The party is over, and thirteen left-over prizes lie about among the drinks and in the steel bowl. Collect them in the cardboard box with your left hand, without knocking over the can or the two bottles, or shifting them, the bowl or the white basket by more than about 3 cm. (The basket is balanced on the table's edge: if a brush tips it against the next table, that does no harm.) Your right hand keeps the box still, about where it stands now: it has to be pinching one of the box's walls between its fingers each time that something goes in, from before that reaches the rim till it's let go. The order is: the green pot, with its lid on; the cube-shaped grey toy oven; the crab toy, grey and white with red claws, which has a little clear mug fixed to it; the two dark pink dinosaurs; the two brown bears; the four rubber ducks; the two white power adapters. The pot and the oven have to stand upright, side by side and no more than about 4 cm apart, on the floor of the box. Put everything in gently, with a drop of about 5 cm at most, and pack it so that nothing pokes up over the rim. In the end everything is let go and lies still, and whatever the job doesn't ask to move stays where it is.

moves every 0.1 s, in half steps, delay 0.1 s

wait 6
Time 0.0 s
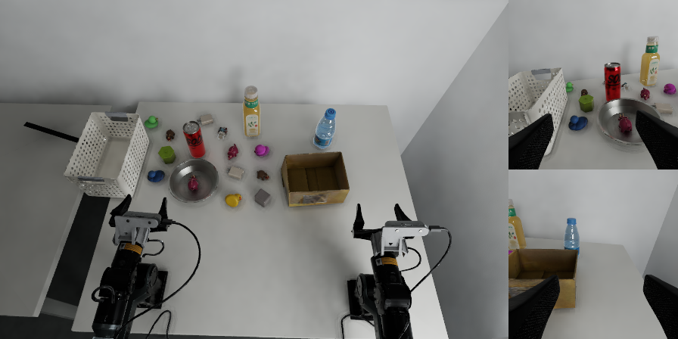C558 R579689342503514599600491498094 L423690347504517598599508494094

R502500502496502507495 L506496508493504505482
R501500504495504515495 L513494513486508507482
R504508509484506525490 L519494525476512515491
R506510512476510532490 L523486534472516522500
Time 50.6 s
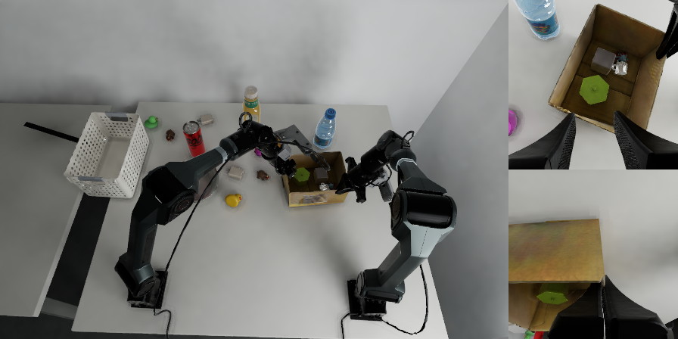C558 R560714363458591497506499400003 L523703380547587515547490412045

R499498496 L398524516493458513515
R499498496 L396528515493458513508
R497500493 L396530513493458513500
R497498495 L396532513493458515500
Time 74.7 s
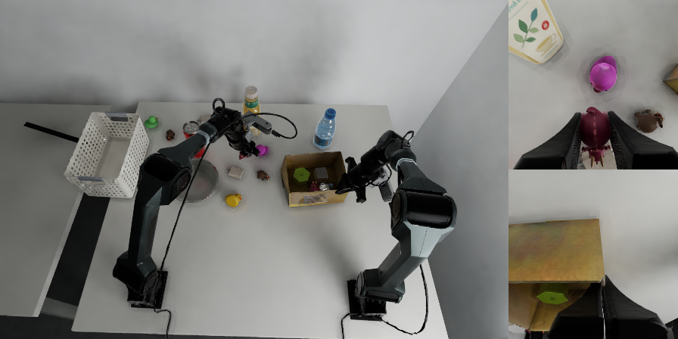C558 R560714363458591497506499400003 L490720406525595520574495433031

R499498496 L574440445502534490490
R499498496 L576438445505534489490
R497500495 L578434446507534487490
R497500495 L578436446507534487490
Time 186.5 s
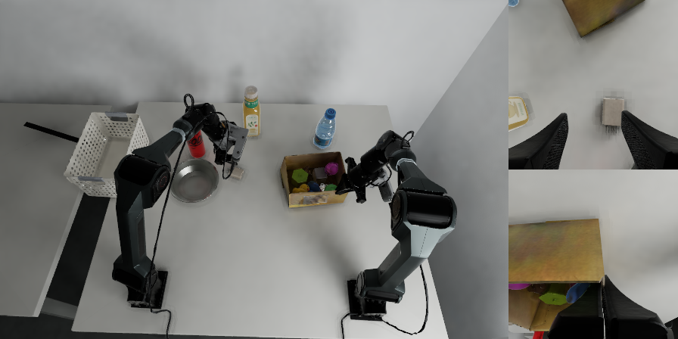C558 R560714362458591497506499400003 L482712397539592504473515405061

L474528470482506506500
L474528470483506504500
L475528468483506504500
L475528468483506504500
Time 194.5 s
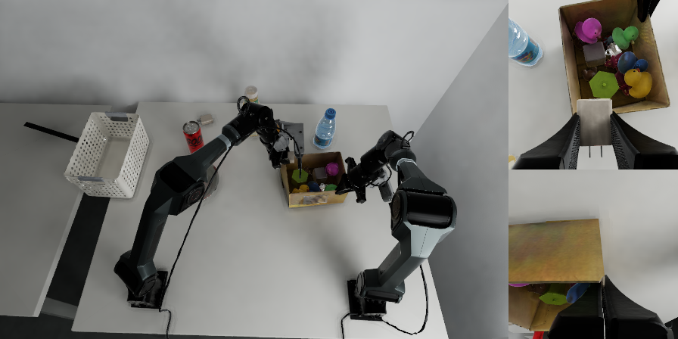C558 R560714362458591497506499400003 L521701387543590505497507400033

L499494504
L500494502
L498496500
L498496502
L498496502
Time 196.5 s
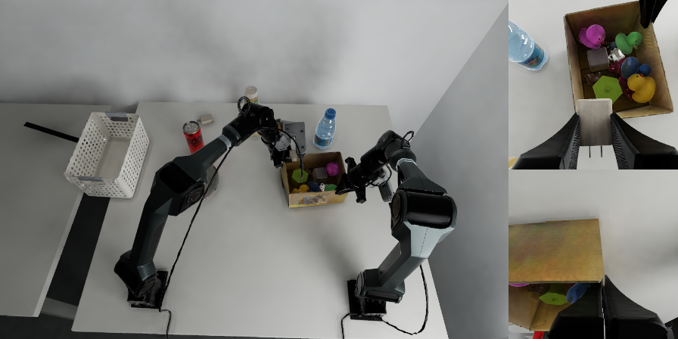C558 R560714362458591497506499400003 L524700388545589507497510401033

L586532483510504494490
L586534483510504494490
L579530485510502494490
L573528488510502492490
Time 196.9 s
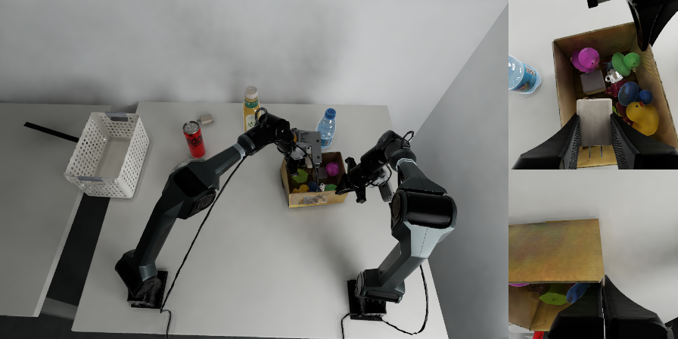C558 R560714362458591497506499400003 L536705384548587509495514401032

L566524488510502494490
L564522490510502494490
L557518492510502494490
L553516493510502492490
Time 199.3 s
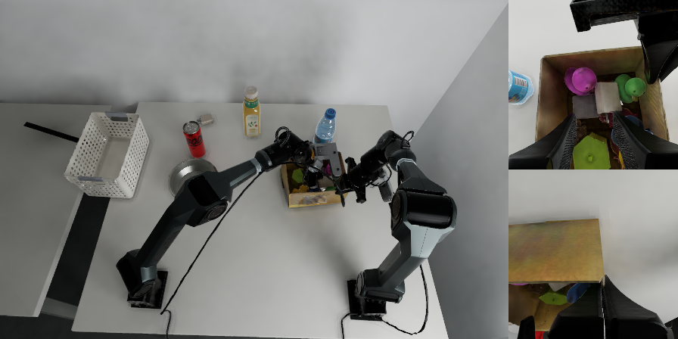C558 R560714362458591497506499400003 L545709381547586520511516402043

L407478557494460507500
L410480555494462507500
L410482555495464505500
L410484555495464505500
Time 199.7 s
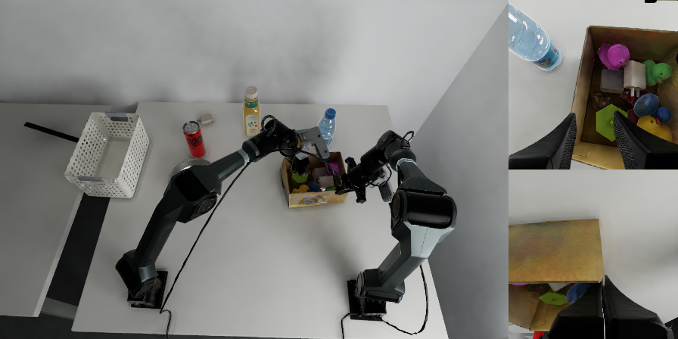C558 R560714362458591497506499400003 L532705389541588526530513406043

L408488555495464505500
L408490555495464505500
L408492555497464505500
L408494555497466505500
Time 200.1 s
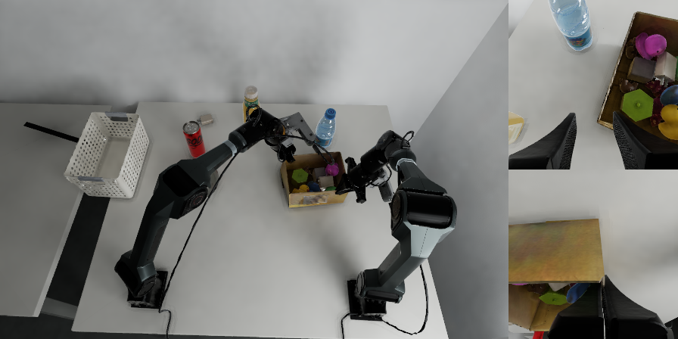C558 R560714362458591497506499400003 L520702397536588531547511413043

L406494555497466505500
L404496554497466505500
L404498552497464505540
L404498552499464506540
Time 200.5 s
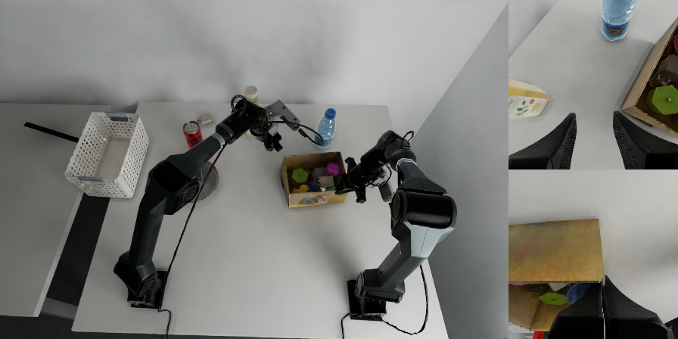C558 R560714362458591497506499400003 L508699405530589535562510422050

L403500550499464506527
L403500550499466506508
L401500549499466504500
L401500549499466504500
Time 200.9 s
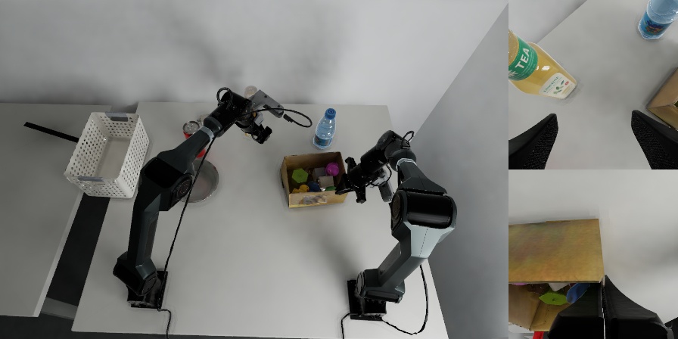C558 R560714362458591497506499400003 L495698413524589540575509435084

L400502551499464504500
L402502552499464504500
L404504554502464502500
L405508556502464502500
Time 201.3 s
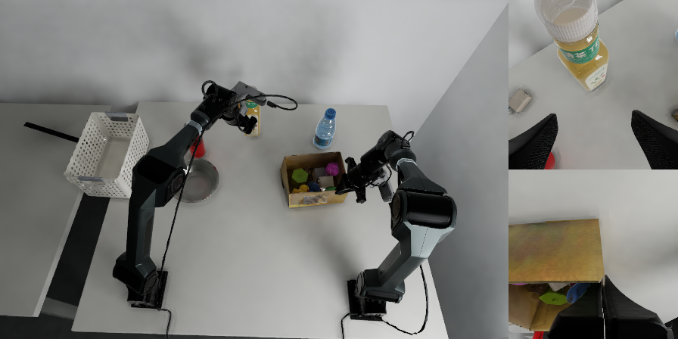C558 R560714362458591497506499400003 L482697420518588543586507449084

L406516561501462504500
L407518565503462503500
L411522568505460503500
L413524568505460503500
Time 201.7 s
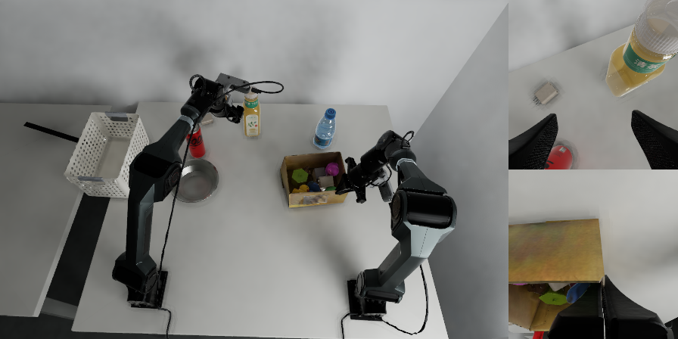C558 R560714362458591497506499400003 L470697429511587548594506467084

L418526574510458502500
L420530574510456500500
L423540569510452500500
L430544564510452500500
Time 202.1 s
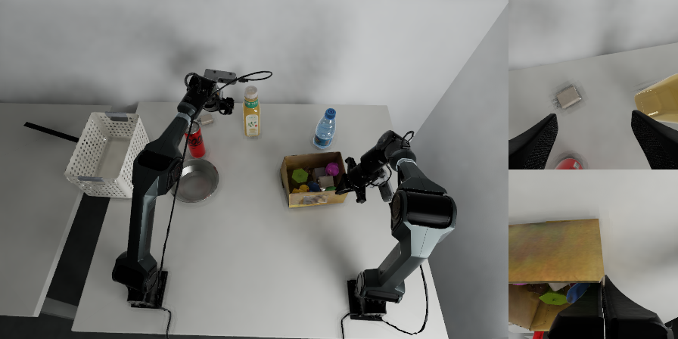C558 R560714362458591497506499400003 L460701439502585552599504489084

L445534545508462502500
L453532535508466502500
L457528525506468501500
L457526525508470502500
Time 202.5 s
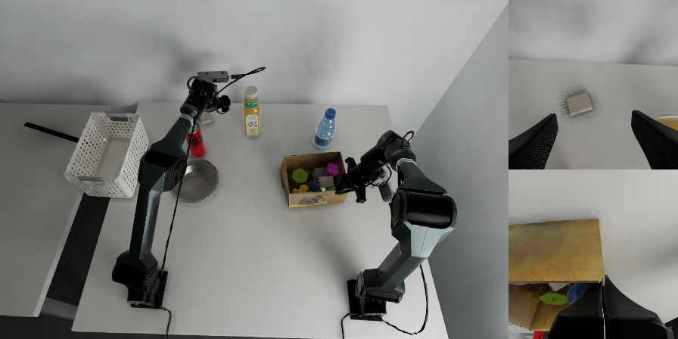C558 R560714362458591497506499400003 L455708445494584554600501509084

L460522522507474504500
L461520518507478506500
L464516512505480505500
L465514510505482507500
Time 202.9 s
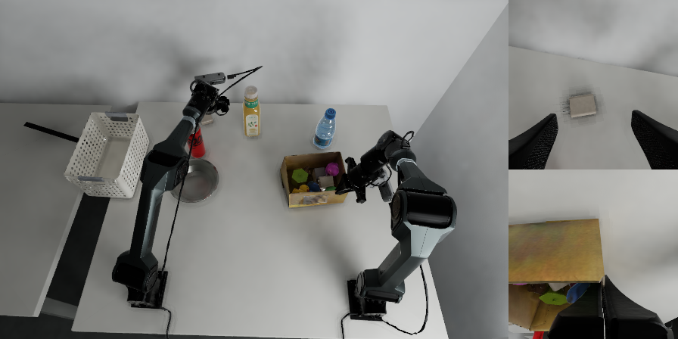C558 R560714362458591497506499400003 L453712446490583554598498522084

L466516507503484507500
L466520507503486507500
L468520505502486509500
L470514506502490511500
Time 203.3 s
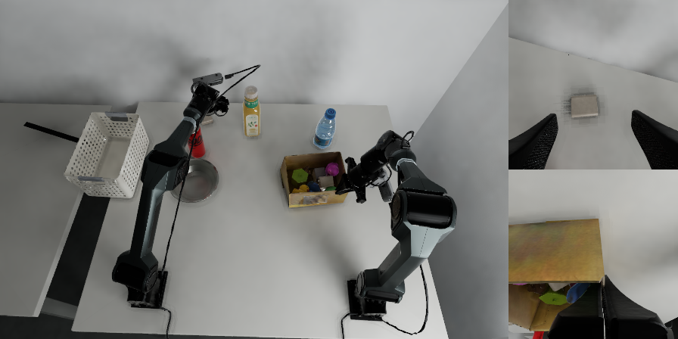C558 R560714362458591497506499400003 L452714447487583554596496529084

L470508506502492511500
L470504506502496511500
L470502506502496511500
L470502506501496513500
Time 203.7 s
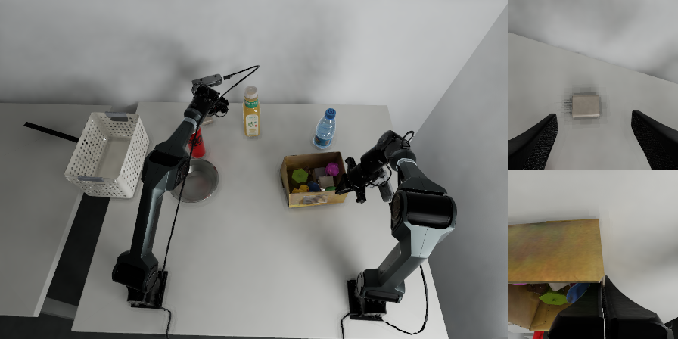C558 R560714362458591497506499400003 L452715447486583554595495531084

L470500506501496513500
L475502503500498510500
L483500502501498506500
L488498499
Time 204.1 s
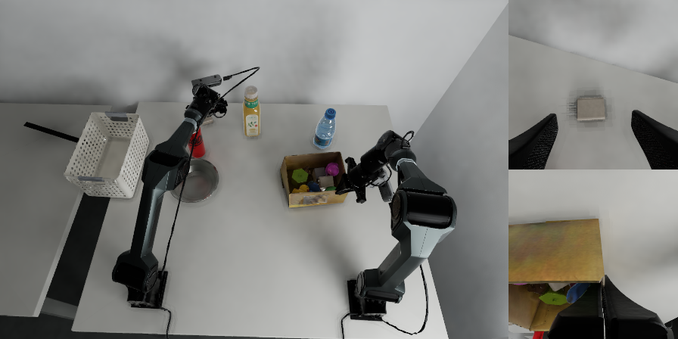C558 R560714362458591497506499400003 L450716447483582554595499531084

L492500498
L496502499
hold
hold
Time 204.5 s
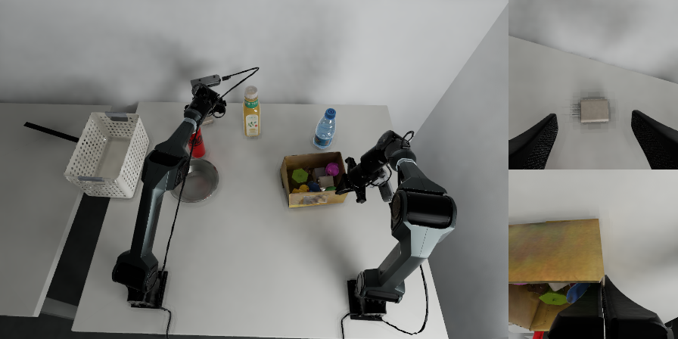C558 R560714362458591497506499400003 L449716447482582554595500532084

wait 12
L499516506
L495532513
L494548519
L491554523
L493548523
L493540523
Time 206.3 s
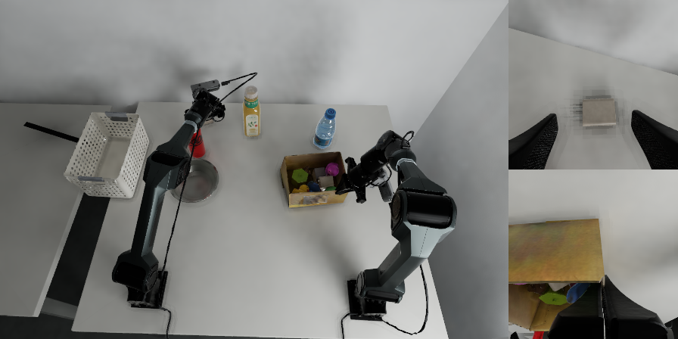C558 R560714362458591497506499400003 L447724449481583552595501533084

L497532522504502499500
L497526522506502499500
L500520518506502499500
L500516516504502499500
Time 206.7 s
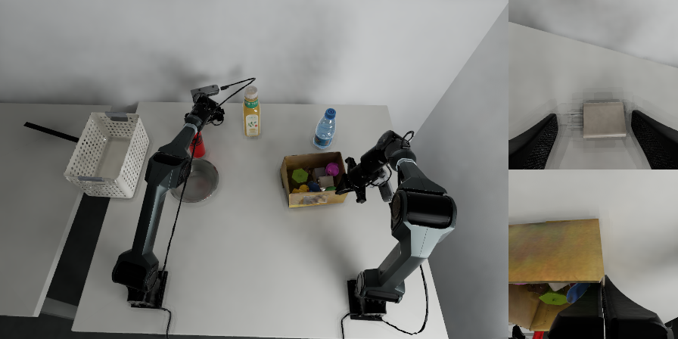C558 R560714362458591497506499400003 L445731451481583552595501532084

L501510513
L502504511
L503502507502502498460
L503502505502502498460
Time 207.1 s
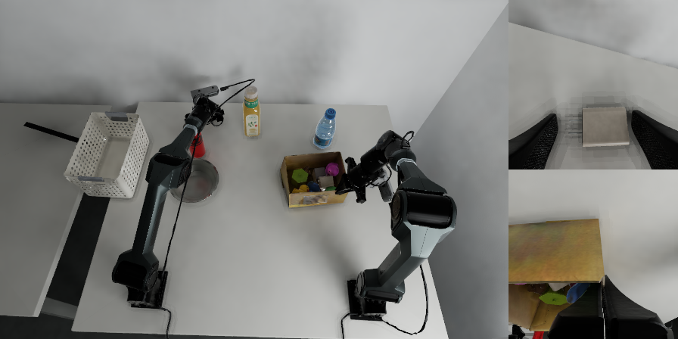C558 R560714362458591497506499400003 L445732452481582553595501533077

L503504505502502498460
L503504505502502498460
L503502503502502498460
L504502501500502498460
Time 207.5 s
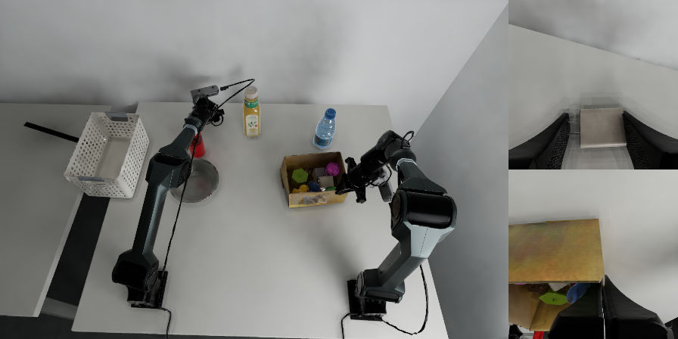C558 R560714362458591497506499400003 L445732453481582554595500532057

L509496496498504498490
L516488491495508497490
L525470481493512496490
L531452472491514496490
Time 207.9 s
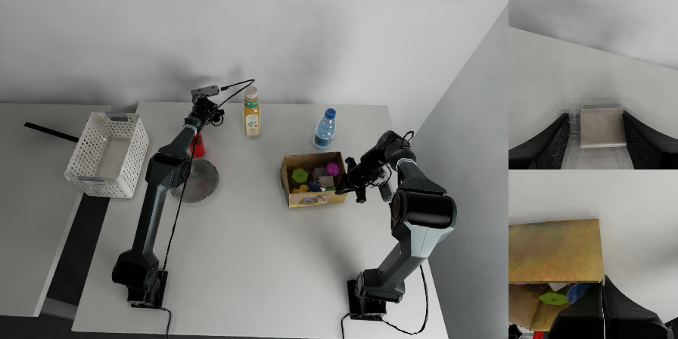C558 R560714362458591497506499400003 L446732452483582554596500530057

L537430473493518494490
L548410478499522496490
L558402478501526494490
L565400476503528495490
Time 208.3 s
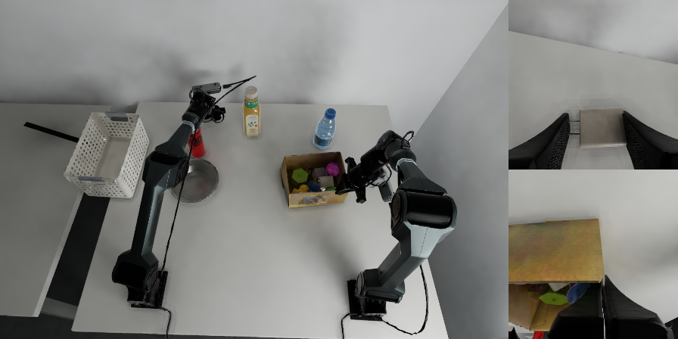C558 R560714362458591497506499400003 L449725449489585551598500521057

L567406466503528495490
L566408462503528495490
L566416453504528493490
L567424450504526493490
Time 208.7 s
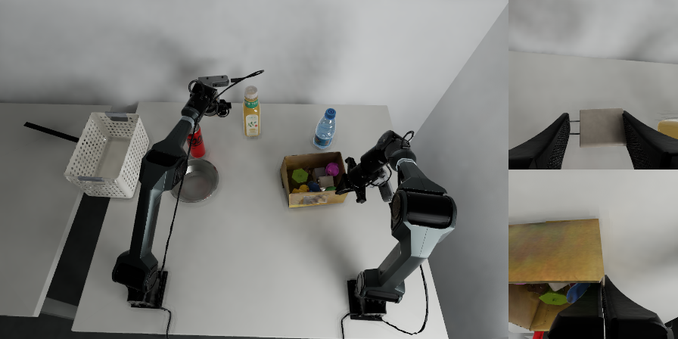C558 R560714362458591497506499400003 L457712445498585552600498507057

L570432444504526491490
L574436445507526489490
L579446442505524489490
L581454440503524488490
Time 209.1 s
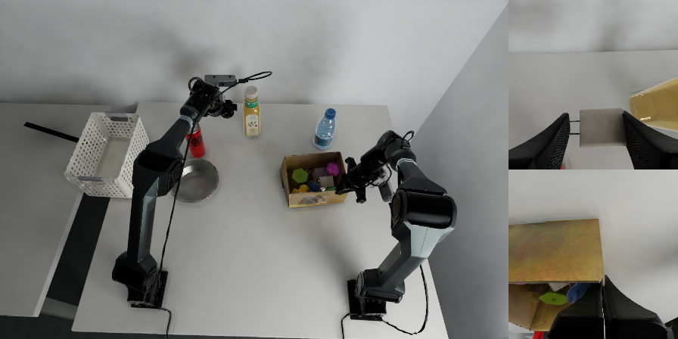C558 R560714362458591497506499400003 L465703436506585552600496494057

L584464439501522488490
L586470437501522488490
L587476440501522488490
L591482441501520488490
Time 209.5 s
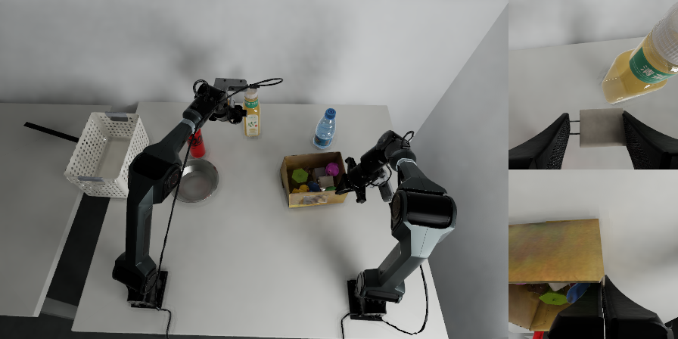C558 R560714362458591497506499400003 L475699426514586550598493483057

L593486443501520488490
L594490445501520488490
L596492448499518485490
L598494448499518485490
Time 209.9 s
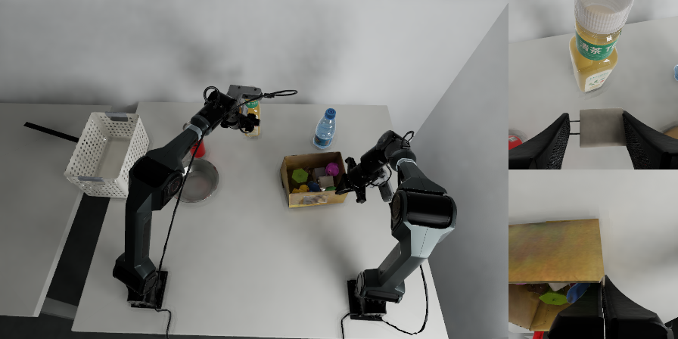C558 R560714362458591497506499400003 L487698417521585547596491474057

L598496448499518485490
L598496446499518485490
L598498446499518485490
L596500446499518485490
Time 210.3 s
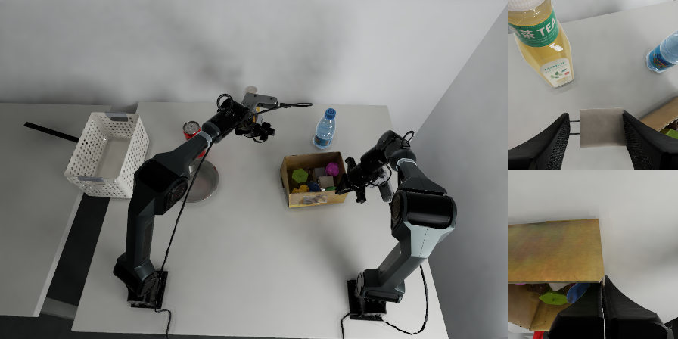C558 R560714362458591497506499400003 L498699410528585545593488466057

L596502448499516485490
L596504448499516485490
L598508446499516485490
L593512449499516487490
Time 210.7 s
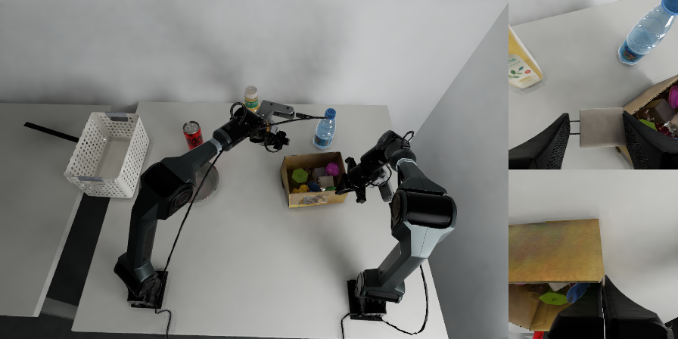C558 R560714362458591497506499400003 L512699401535584542588485456057

L574514461496512489490
L565512468496510489490
L559506474499508487490
L561502477499508487490
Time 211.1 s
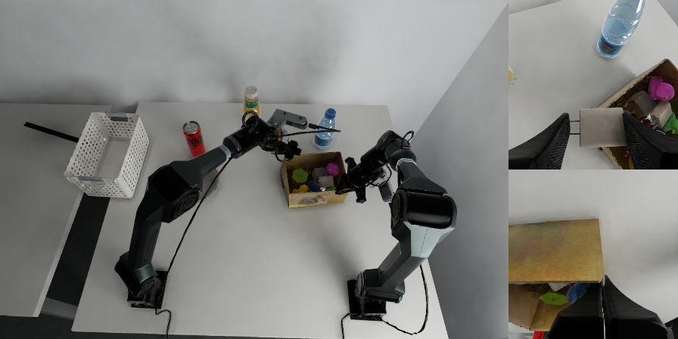C558 R560714362458591497506499400003 L521702395539583539585483450057

L559500476499506487490
L550500480498506489490
L545498483498504489490
L542496485498504489490
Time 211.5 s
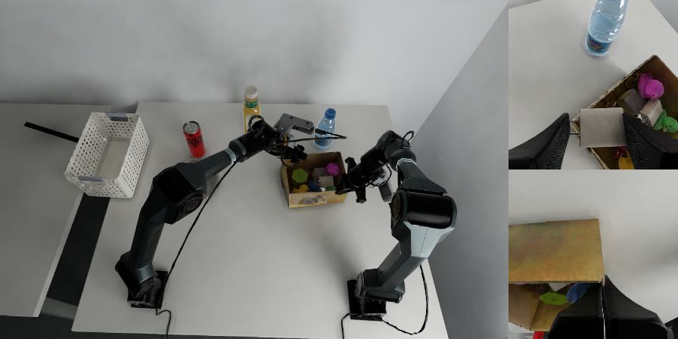C558 R560714362458591497506499400003 L526703392541583537583482447057

L542498485499504487490
L542498485499504487490
L542498485498504489490
L538500486498504491490
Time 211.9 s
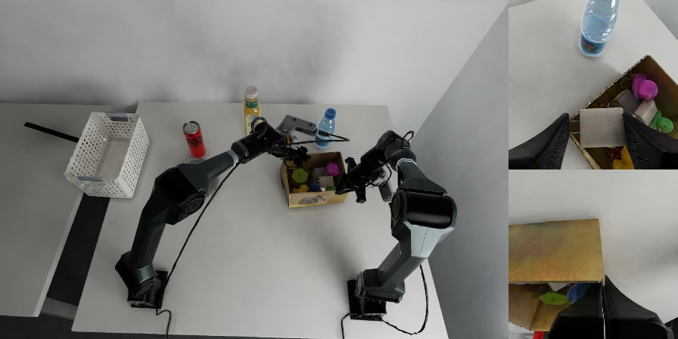C558 R560714362458591497506499400003 L528703391543582537582481446057

L534498487498502491490
L527494490498502491490
L525494491498502491490
L524492493498502491490
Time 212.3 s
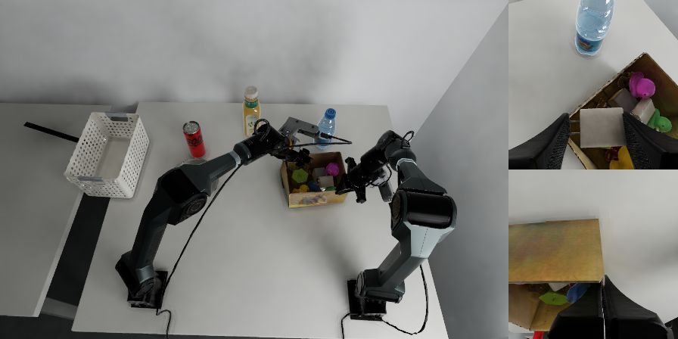C558 R560714362458591497506499400003 L530704390543582536581481445057

L524492493498500489490
L520494494500500492490
L515496495
L509498498
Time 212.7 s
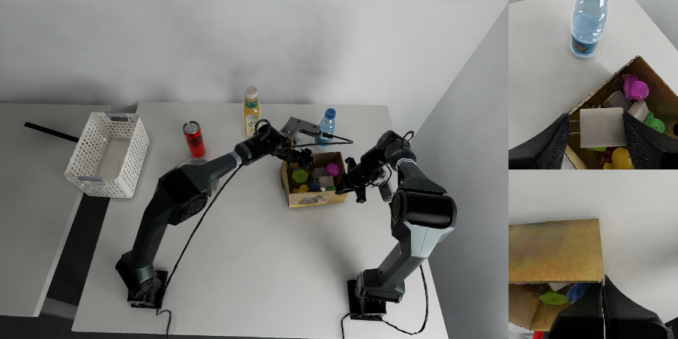C558 R560714362458591497506499400003 L532704390546581536581479445057

hold
hold
hold
hold
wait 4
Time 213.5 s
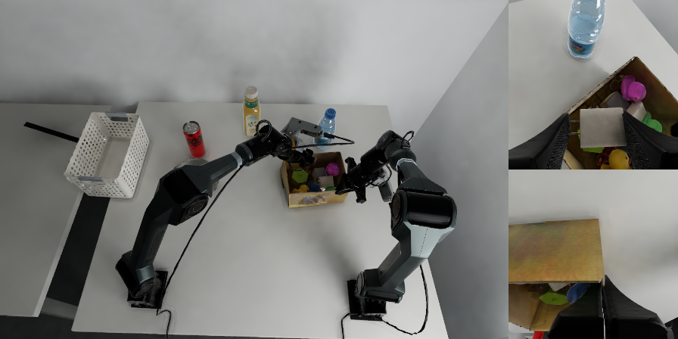C558 R560714362458591497506499400003 L533704390547581536580478445057

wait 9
L516502493499506496490
L532504485500510492490
L550512477501514488490
L560518472501516488490
L559526476502518490490
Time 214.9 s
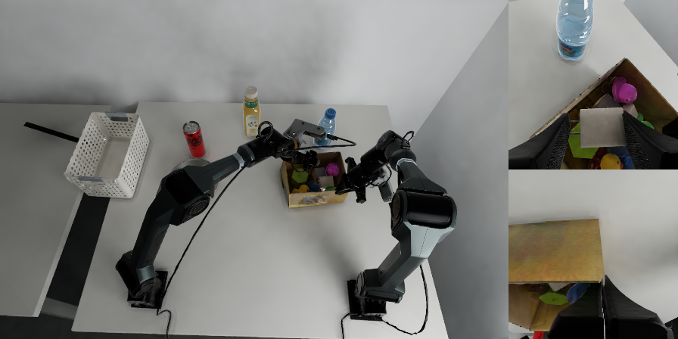C558 R560714362458591497506499400003 L538704388552578534577474442057

L553530483504518493490
L543530493506516493490
L536528502506514493490
L526526504505512495490
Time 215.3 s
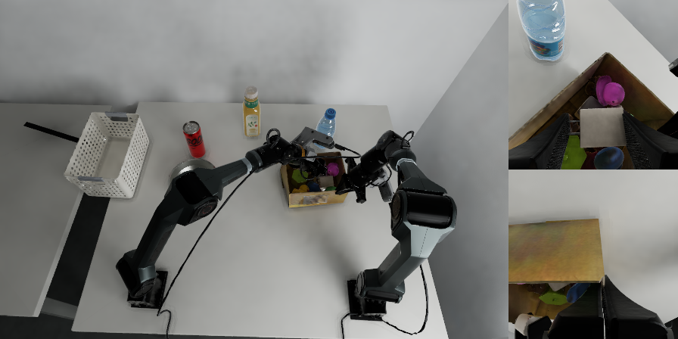C558 R560714362458591497506499400003 L546710386558576530570473435057

L516526504505510497490
L508520502504508499490
L503516503504506501490
L500512500
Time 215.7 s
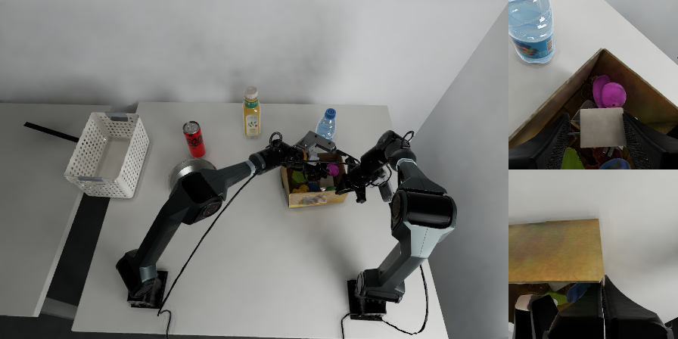C558 R560714362458591497506499400003 L548715386560575529566474430057

L498510500
L498504500500502500514
L498502500500502500511
L496502499500502500509
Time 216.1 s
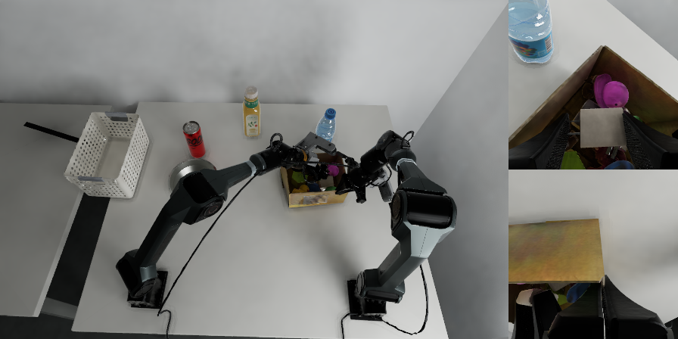C558 R560714362458591497506499400003 L548716386560575529565475429063

L496502499
L496502499
L496502499
L494502499499500504500
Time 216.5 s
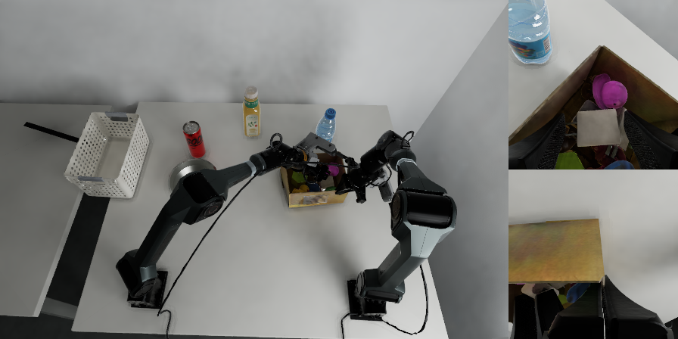C558 R560714362458591497506499400003 L549716386560575528565475428067

L490504500501500506500
L487498495501500513500
L484494490502500517500
L481466483501500506500
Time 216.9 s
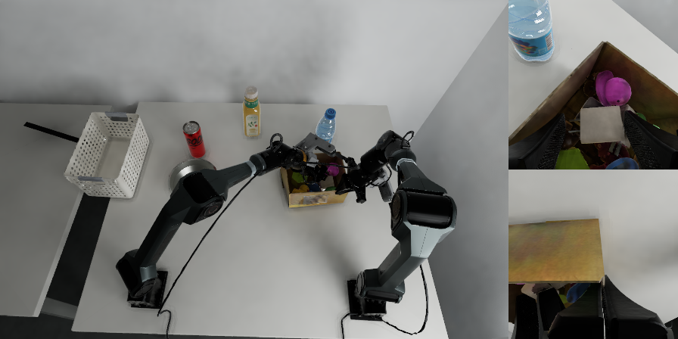C558 R560714362458591497506499400003 L547717386557577529566478428067

L487438475501500494500
L471428465502502490500
L456434459502502490500
L444448457
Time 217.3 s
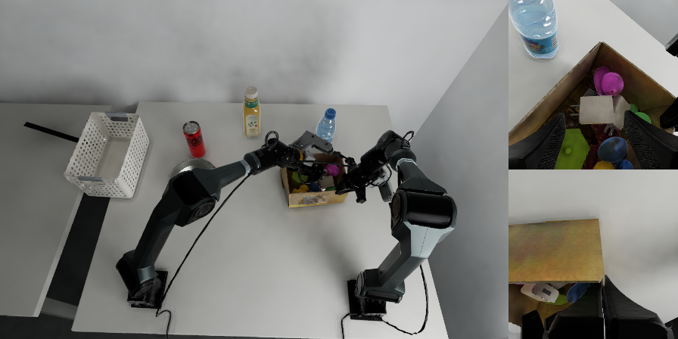C558 R560714362458591497506499400003 L543710382558577529566477428067

L437458459499500496500
R498498498498498500531 L450468468
R498498498498498500531 L462476479
R498492500503498503519 L479488491
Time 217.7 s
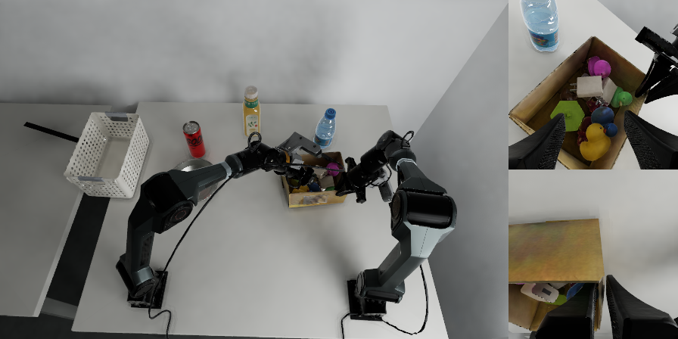C558 R560714362458591497506499400023 L534702375560575528565475428067

R499486504507500504500 L490500498
R502472511517500508500 L498506502
R505458515524502510500 L500508502
R511450515531502509500 L500506502
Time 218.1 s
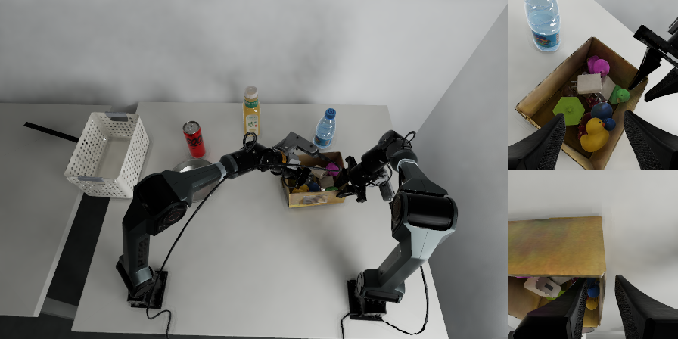C558 R560712363457590500507503400033 L532700374560575528565475428067

R515450514531504507500 L500506502
R516456512528504504500 L500506502
R513464513524504501500 L500506502
R512472511520504501500 L500506502
